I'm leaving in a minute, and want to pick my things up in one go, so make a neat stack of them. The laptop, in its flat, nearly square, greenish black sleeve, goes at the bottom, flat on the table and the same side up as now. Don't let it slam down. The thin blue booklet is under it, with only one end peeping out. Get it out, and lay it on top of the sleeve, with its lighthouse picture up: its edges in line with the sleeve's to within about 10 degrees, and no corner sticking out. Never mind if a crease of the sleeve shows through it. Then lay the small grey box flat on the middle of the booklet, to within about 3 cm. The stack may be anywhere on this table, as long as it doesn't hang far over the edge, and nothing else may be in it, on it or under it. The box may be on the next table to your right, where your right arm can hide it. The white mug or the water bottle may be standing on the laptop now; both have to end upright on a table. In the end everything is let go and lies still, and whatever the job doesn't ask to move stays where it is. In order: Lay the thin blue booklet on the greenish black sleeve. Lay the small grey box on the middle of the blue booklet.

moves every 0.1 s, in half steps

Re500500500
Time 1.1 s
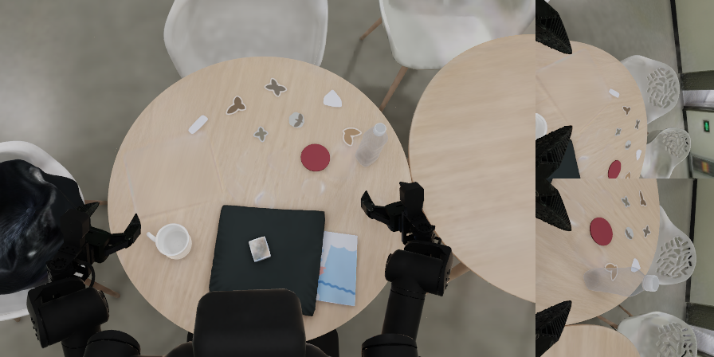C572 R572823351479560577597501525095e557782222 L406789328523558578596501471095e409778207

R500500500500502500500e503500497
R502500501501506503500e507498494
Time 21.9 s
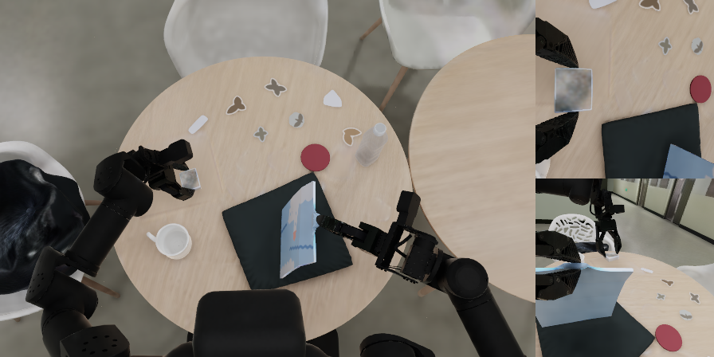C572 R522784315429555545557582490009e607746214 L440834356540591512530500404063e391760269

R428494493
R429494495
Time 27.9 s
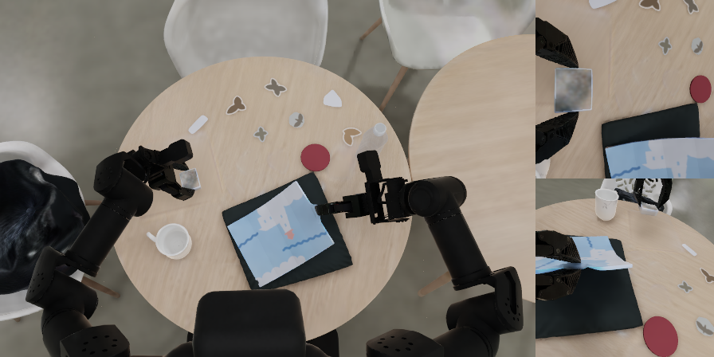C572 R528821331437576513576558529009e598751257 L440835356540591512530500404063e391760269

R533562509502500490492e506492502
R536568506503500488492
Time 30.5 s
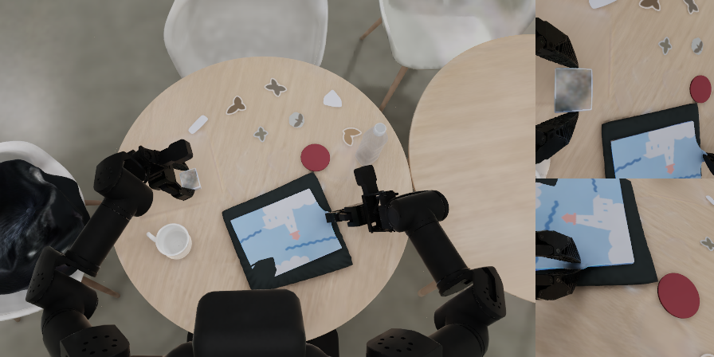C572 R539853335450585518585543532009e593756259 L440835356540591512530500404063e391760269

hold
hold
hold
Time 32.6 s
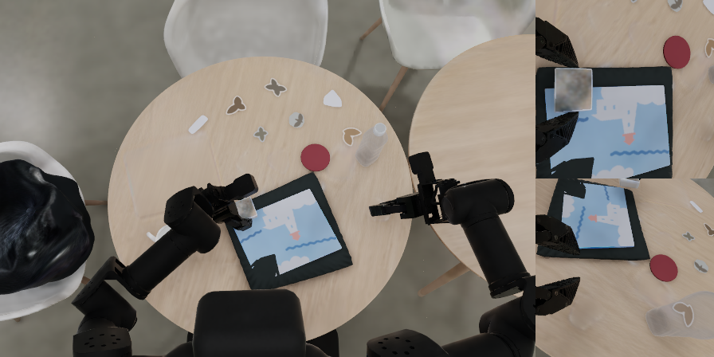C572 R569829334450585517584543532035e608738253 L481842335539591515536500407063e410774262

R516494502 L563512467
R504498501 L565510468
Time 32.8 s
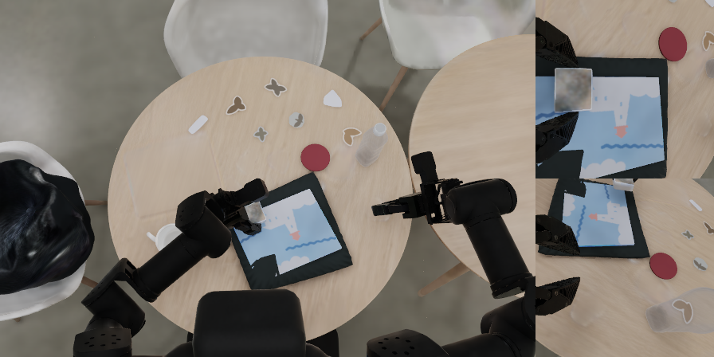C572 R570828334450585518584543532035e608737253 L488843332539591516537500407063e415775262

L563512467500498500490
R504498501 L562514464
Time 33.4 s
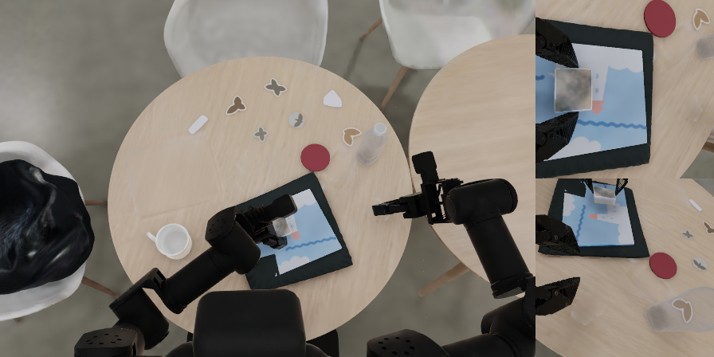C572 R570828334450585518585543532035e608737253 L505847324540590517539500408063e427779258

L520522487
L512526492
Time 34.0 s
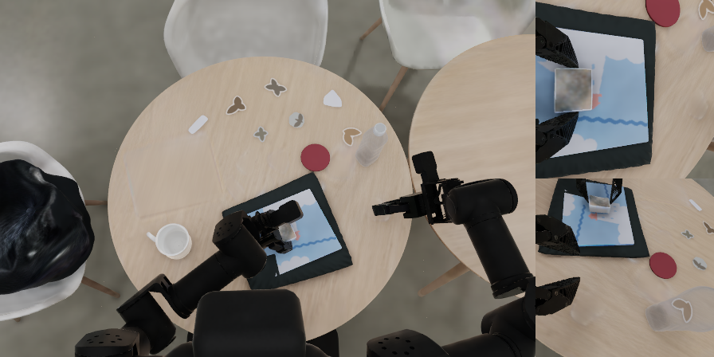C572 R570828334450585518585543532035e608737253 L508853322540590516539500408063e430780256

L500512500e493496512
L496514505
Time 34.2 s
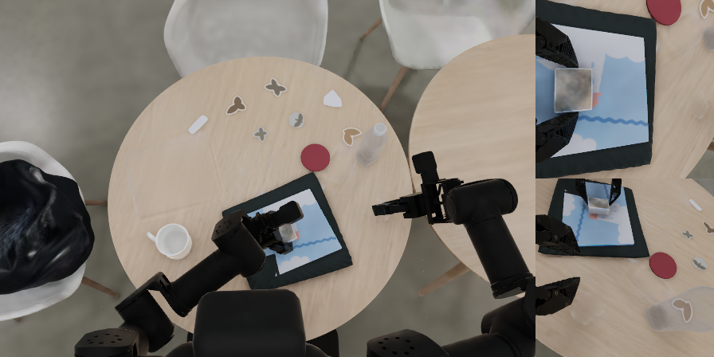C572 R570828334450585518585543532035e608737253 L508854322539590517539500408063e430780256

L499514504
L498510499
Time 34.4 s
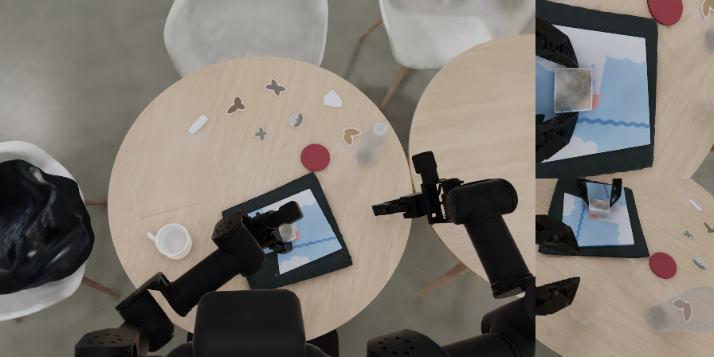C572 R570828334450585518585543532035e608737253 L508855322539590517539500408063e430780257

L501504498
L499504497
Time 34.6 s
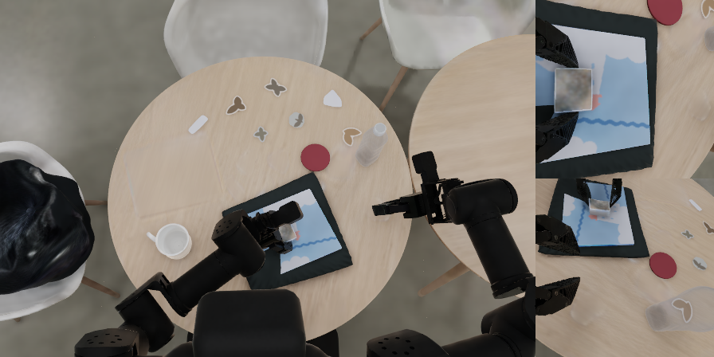C572 R570828334450585518585543532035e608737253 L508855322539590517539500408063e430780256

L499504497
L499504497
L499504497
hold
L499502497499498502525
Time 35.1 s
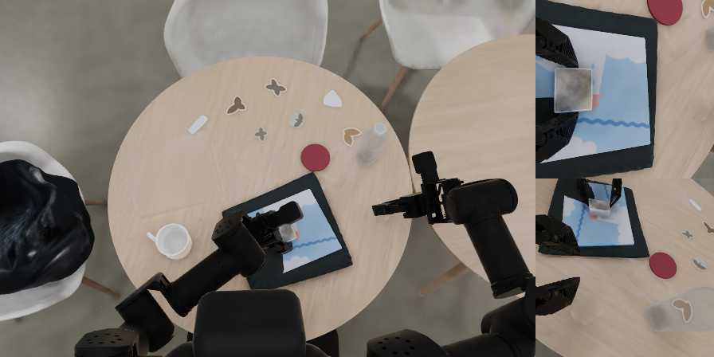C572 R570828334450585518585543532035e608737253 L508855322539590517539500408064e430780256

L499502497499498502525
L498500499500500500522
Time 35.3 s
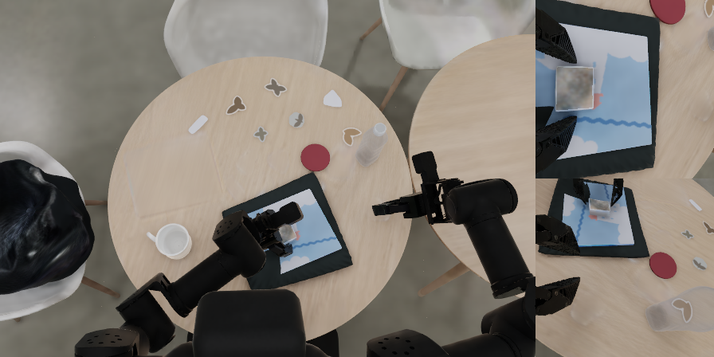C572 R570828334450585518585543532035e608737253 L508856322539591517539500408080e430780256

L501498503500500500511
hold
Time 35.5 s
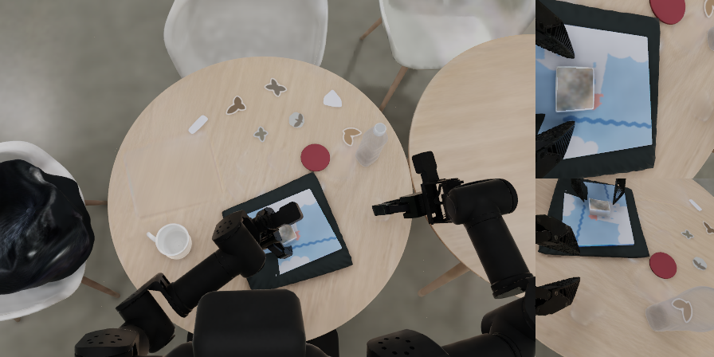C572 R570828334450585518585543532035e608737253 L508856322539591517539500408087e430780256

hold
hold
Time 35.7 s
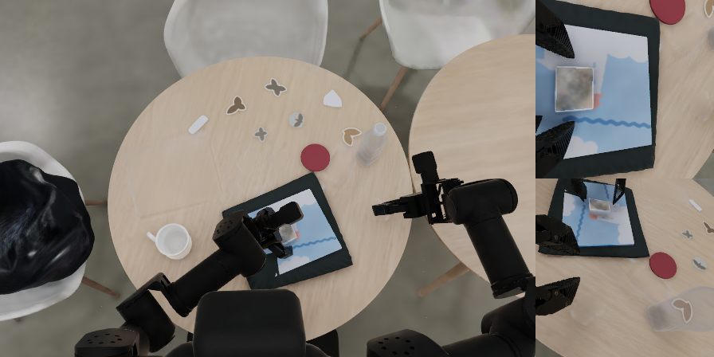C572 R570828334450585518585543532035e608737253 L508856322539591517539500408087e430780256

hold
L492478499
L483460495
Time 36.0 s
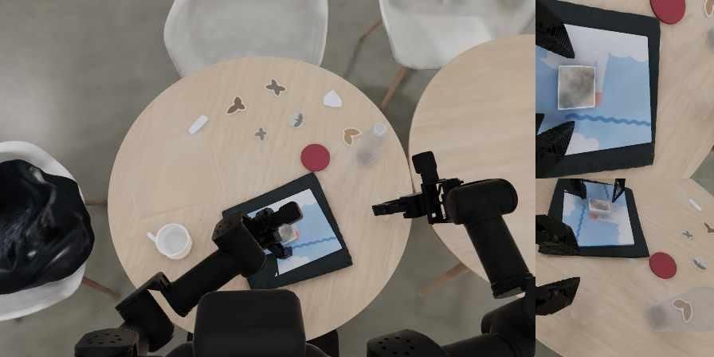C572 R570828334450585518585543532035e608737253 L507853321539591516540499408087e429779257

L464438503
L450428506
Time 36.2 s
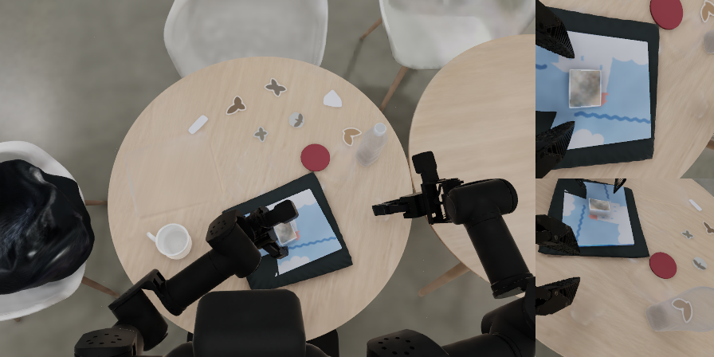C572 R570828334450585518585543532035e608737253 L503847320539591515539499408087e425779258

L437428524
L428432536
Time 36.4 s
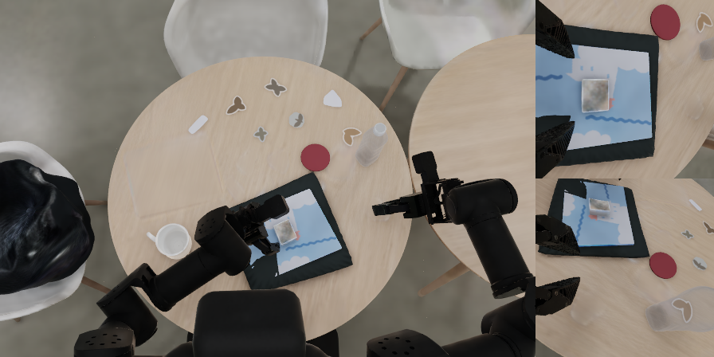C572 R570828334450585518585543532035e608737253 L496840322539591515539499408087e419777260

L420438546
L419438547
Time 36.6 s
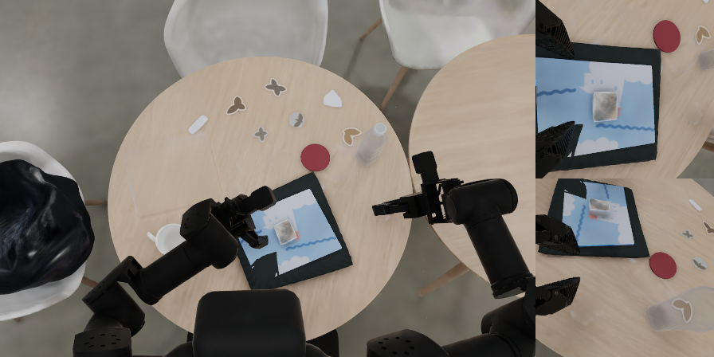C572 R570828334450585518585543532035e608737253 L488834326539591515539499408087e412774263

L420442546
L421442546
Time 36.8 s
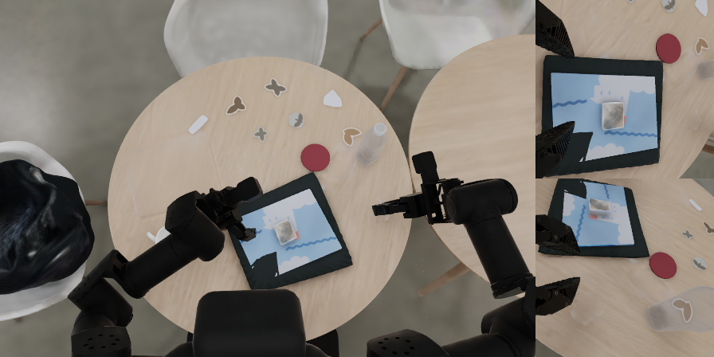C572 R570828334450585518585543532035e608737253 L481829330539591515539499408087e406771265

L438454538
L453464531
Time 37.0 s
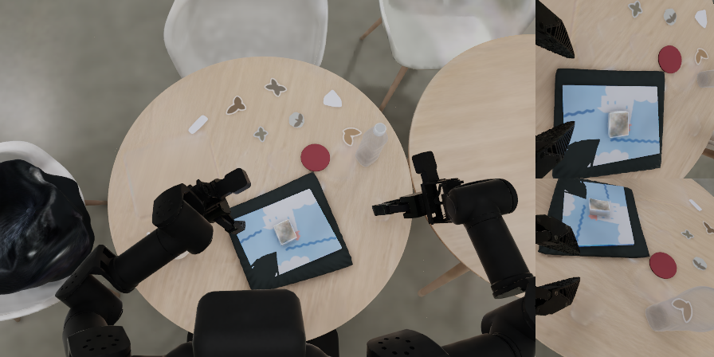C572 R570828334450585518585543532035e608737253 L475825333539591516539499408087e402768267

L479482515
L492492510
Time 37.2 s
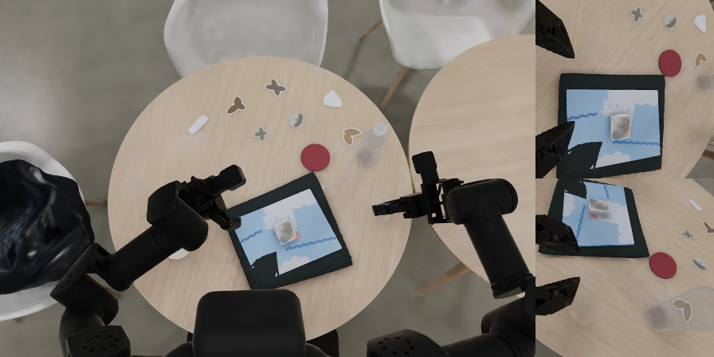C572 R570828334450585518585543532035e608737253 L473823335538591516540500408087e401767267

hold
hold
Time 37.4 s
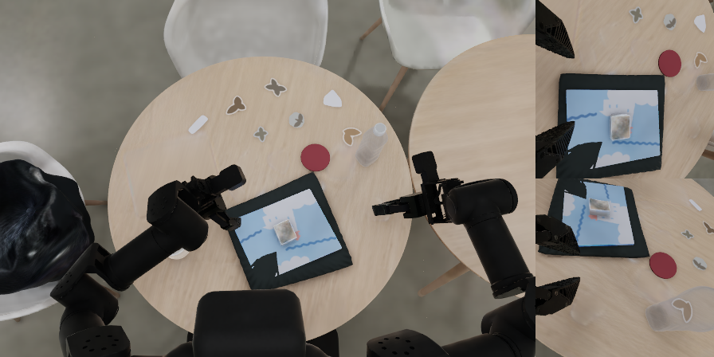C572 R570828334450585518585543532035e608737253 L473823335538591516540500408087e401767267

hold
hold
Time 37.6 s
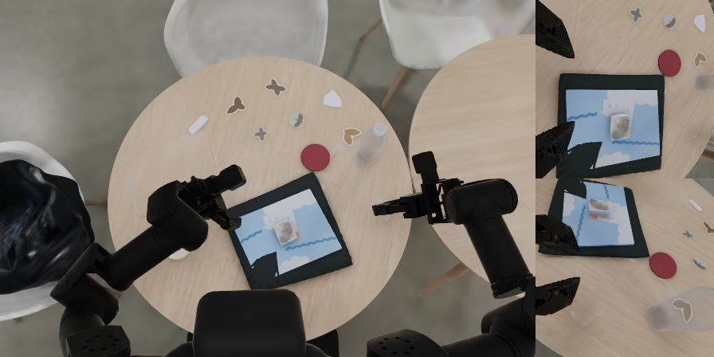C572 R570828334450585518585543532035e608737253 L473823335539591516540500408087e401767267

hold
hold
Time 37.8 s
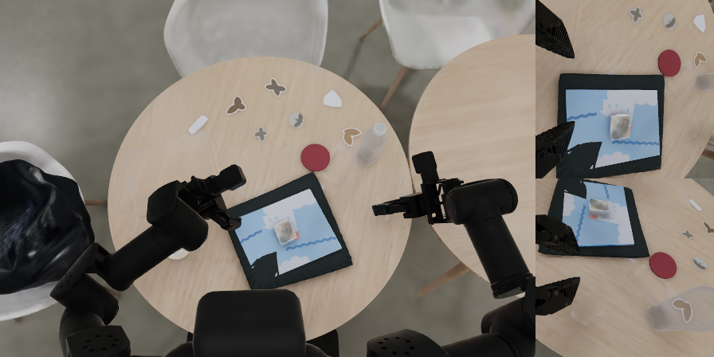C572 R570828334450585518585543532035e608737253 L473823335539591516539500408087e401767267

hold
hold
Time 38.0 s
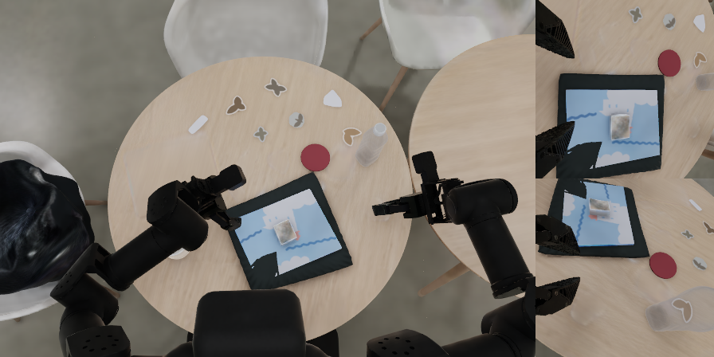C572 R570828334450585518585543532035e608737253 L473823335539591516539500408087e401767267

hold
hold
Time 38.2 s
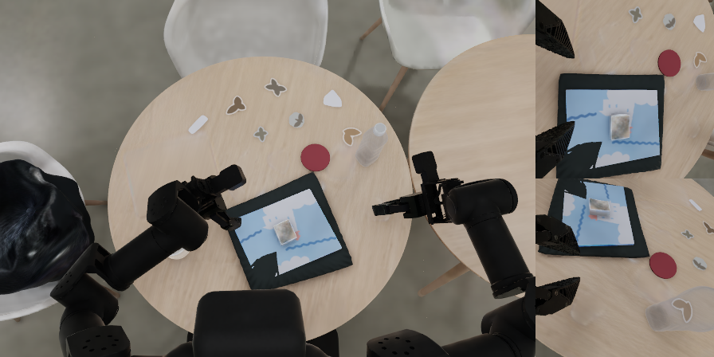C572 R570828334450585518585543532035e608737253 L473823335539591516539500408087e401767267

hold
hold
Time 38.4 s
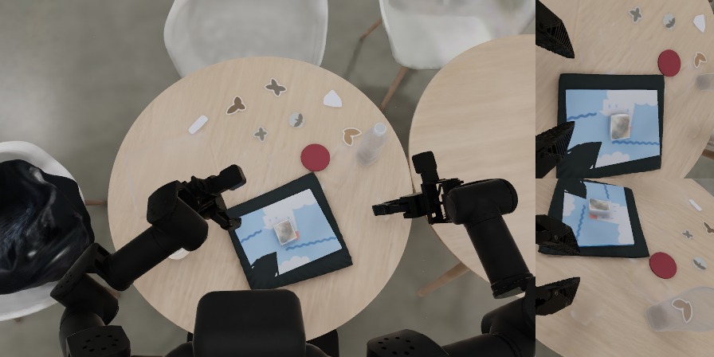C572 R570828334450585518585543532035e608737253 L473823335539591516539500408087e401767267

done
